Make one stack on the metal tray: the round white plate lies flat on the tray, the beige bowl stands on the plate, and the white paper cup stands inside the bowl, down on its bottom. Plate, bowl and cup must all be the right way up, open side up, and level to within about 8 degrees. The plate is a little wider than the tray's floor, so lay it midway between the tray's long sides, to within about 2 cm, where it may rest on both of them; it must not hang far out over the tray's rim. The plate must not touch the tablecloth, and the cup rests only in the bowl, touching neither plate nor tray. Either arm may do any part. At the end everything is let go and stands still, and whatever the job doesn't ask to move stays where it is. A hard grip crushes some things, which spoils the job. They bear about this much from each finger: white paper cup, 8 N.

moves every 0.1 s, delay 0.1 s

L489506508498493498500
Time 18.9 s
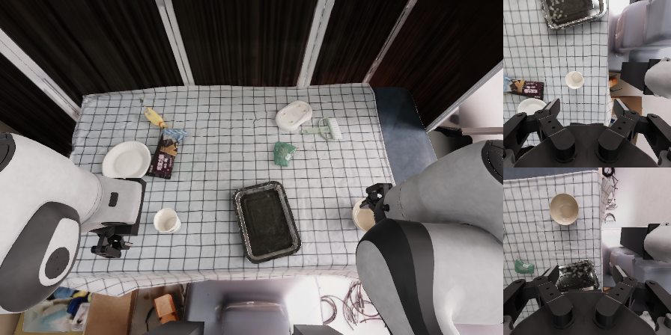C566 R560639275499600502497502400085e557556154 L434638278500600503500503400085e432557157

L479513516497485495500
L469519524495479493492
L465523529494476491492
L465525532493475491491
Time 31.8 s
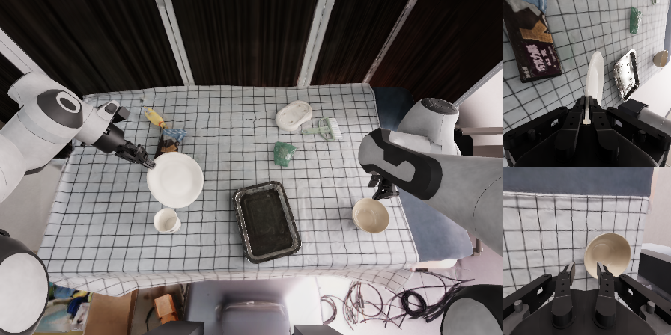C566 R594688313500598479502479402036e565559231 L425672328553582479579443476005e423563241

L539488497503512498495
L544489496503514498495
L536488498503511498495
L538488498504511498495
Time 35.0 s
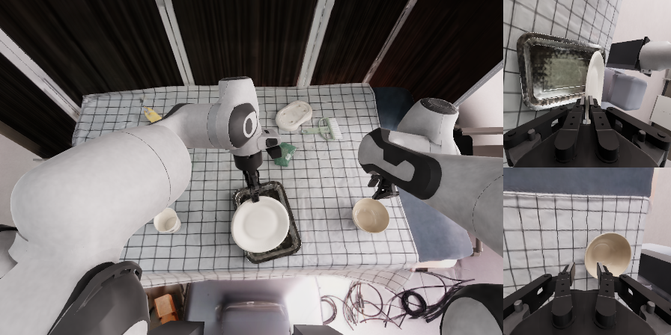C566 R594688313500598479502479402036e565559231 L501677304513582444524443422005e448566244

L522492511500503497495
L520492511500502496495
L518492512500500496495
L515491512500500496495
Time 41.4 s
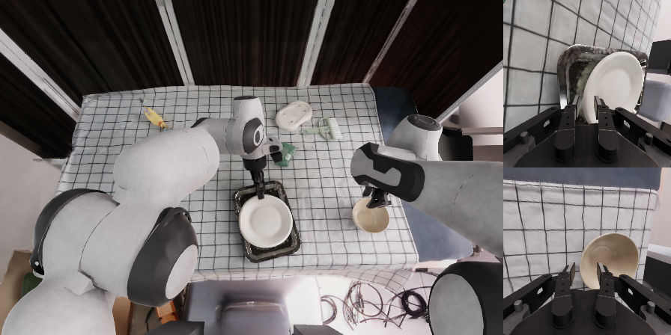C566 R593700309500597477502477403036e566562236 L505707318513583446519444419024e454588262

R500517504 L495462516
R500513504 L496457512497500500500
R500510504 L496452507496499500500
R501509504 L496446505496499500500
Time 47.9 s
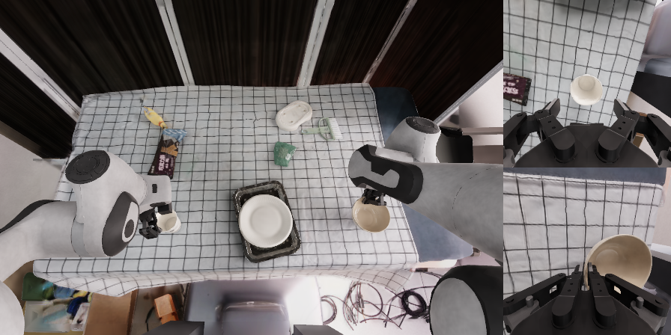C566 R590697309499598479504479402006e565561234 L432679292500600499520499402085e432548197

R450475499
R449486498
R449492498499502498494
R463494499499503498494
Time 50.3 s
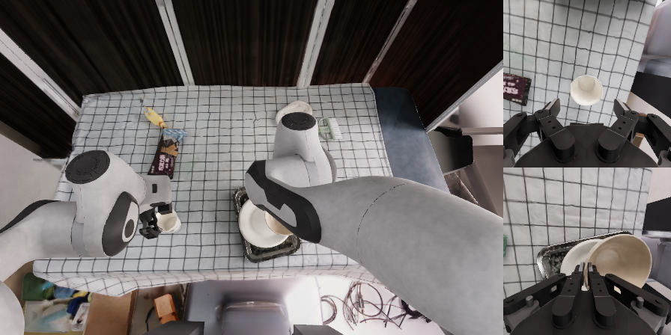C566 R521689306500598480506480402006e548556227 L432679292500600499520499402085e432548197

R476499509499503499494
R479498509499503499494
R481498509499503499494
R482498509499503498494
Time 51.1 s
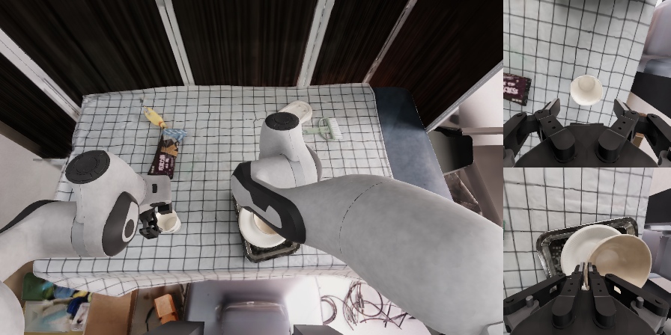C566 R513690306500598480505480402006e546557228 L432679292500600499520499402085e432548197

R491498508499503499494
R492498508499503498494
R492498508499503498494
R492498508499503498494
R493498507
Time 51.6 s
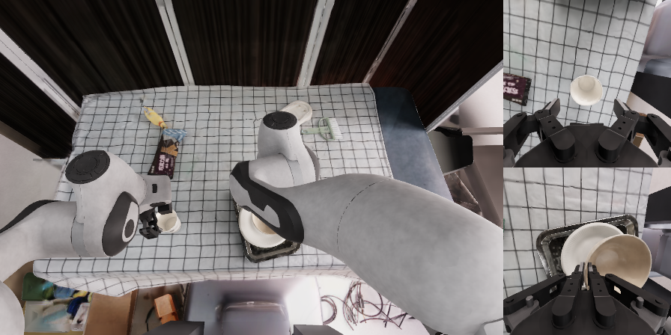C566 R512689306499598480504480402006e546558229 L432679292500600499520499402085e432548197

R495499505
R499500503
R501501501
R503501500
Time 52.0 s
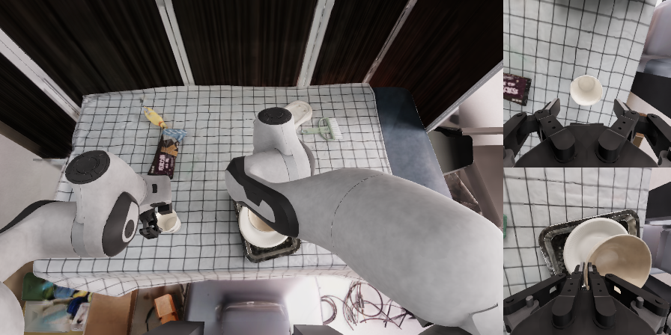C566 R509689308500598479502479402006e545559230 L432679292500600499520499402085e432548196

R503500500
R502499500
R502499499
hold
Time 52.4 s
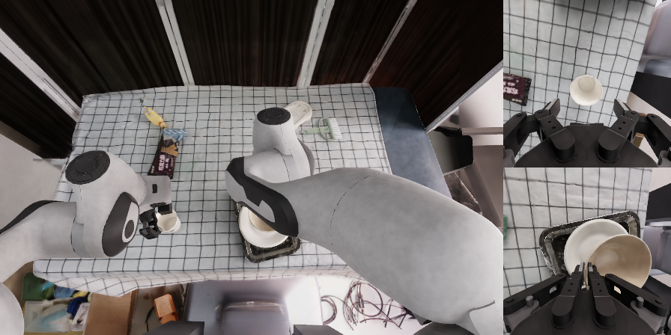C566 R510689308501598479502479402006e545559230 L432679292500600499520499402085e432548196

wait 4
R502508500
R502516500
R502522501
R502523502
R501523503
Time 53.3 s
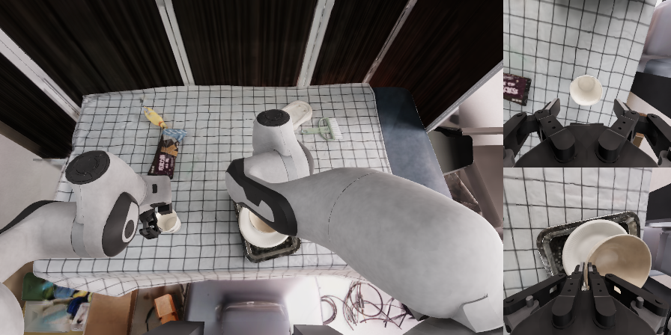C566 R510691307501598478502478402006e545559231 L432679292500600499520499402085e432548196

R501521504
R501519505
R501517505
R501513505
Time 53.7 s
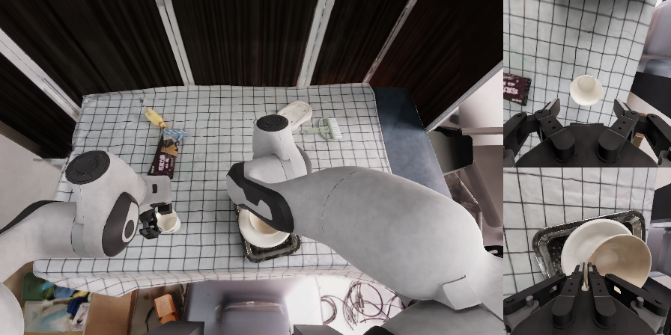C566 R510696307501597477502477403006e544561234 L432679292500600499520499402085e432548196

R501513505
R501513505
R501513505
R501512505
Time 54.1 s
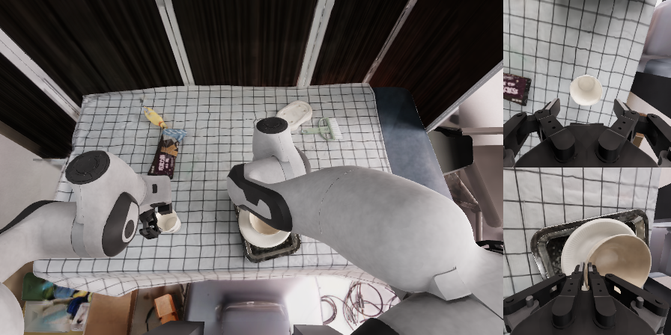C566 R510698307501597477502477403006e544562235 L432679292500600499520499402085e432548196

R501510505
R501508505
R501506505
R501506505
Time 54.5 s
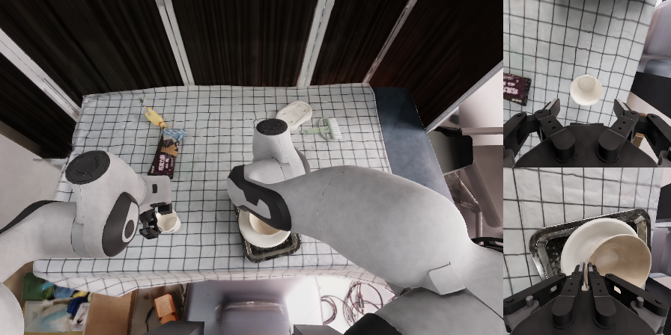C566 R510700307501597477502477403006e543563236 L432679292500600499520499402085e432548196

R501505503
R501504501
R501502500
hold
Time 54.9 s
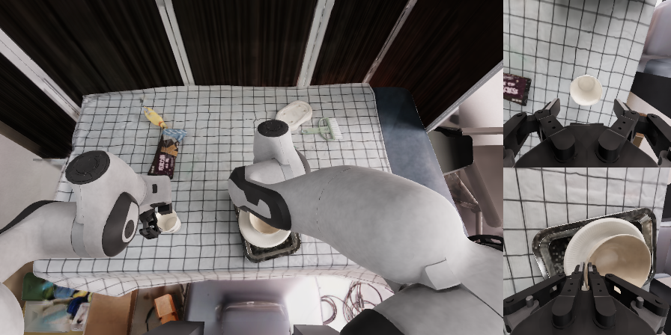C566 R510701308501598479502479402006e543563237 L432679292500600499520499402085e432548196

hold
hold
hold
R500499499500499501522 L500513500
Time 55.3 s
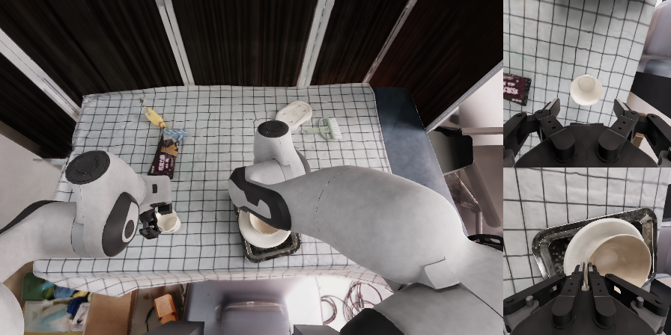C566 R511701308501598479502479402006e543563237 L432679292500600499520499402085e432548197

R500499499500499501522 L501525501
R500499499500499501520 L502536502
R500499499500499501511 L502544504
R500484502 L502543505
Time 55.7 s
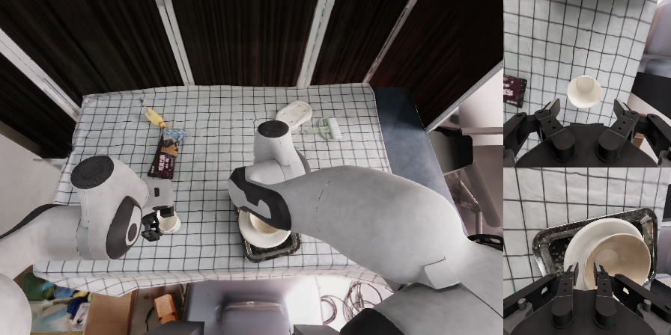C566 R511701308501598479502479402027e543563237 L432683291500600499520499402085e432548199

R500470505 L501538506
R500456508 L501533507
R500461505 L501523507
R501457503 L501520507
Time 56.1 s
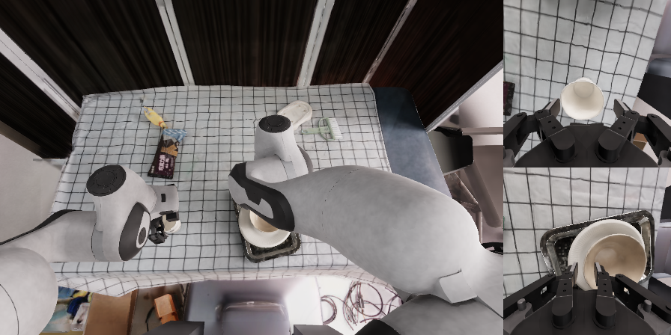C566 R511697310500598481502481402028e544562235 L432692290500600498520499402085e432549208

R503456501497500500500 L501518507
R505454500497500500500 L501518507
R518462499497500500500 L501517505
R531471498497500500500 L501516503
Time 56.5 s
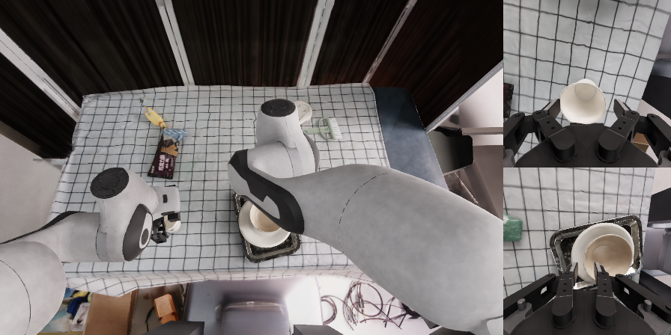C566 R512684312500598482502482402028e546558229 L432695291500600500520500402085e432550212

R542481497497500500500 L501514503
R548488496497500500500 L501512503
R550491494497500500500 L501510504
R549491492497500500500 L501510504
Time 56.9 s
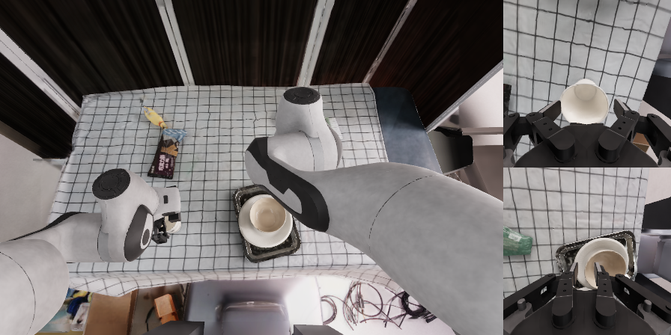C566 R524678314500598482502482402028e550556225 L432697291500600500520500402085e432550213

R533491492497499500500 L501509503
R532490492 L501507502
R534489492 L501504502
R541489492
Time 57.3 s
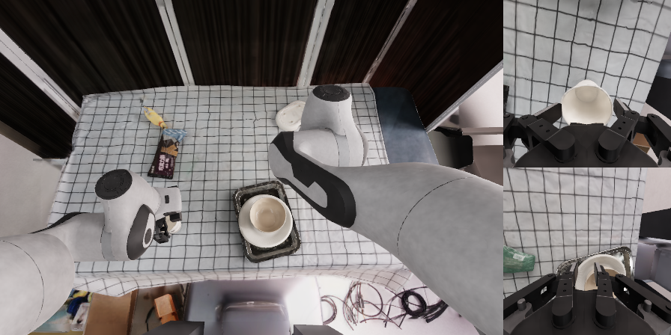C566 R536677314499598481502481402028e553555224 L432699292500600499521499402085e432551216

R532491493
R535490493 L500497501
R536490493 L500497500
R539490493 L500497500
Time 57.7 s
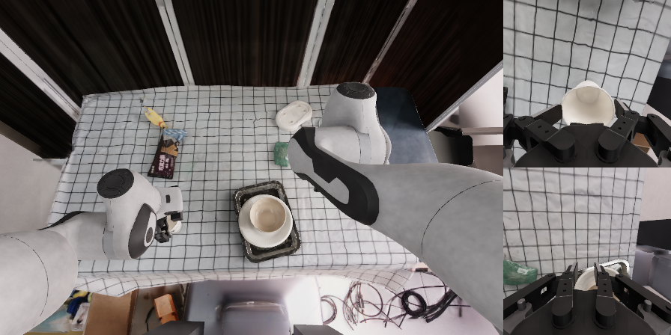C566 R548676314500598481502481402028e555554222 L432700292500600499521499402085e432551217

R532491493 L500497500
R528491493 L500497499
R523492493 L500498499
R520492493 L500498499
